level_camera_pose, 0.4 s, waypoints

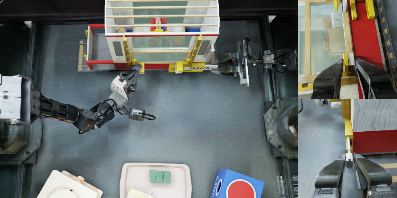R 219 912 358, -96 29 -1, 0 2 100, 9. L -30 864 336, 65 7 76, -4 100 -6, 16. Camera 976, 0 96 26, 100 0 0
R555728340404529499500502600009 L493716334565507576496600494016

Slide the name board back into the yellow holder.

R551728340404529498498502600000 L493716334565507576496600495000
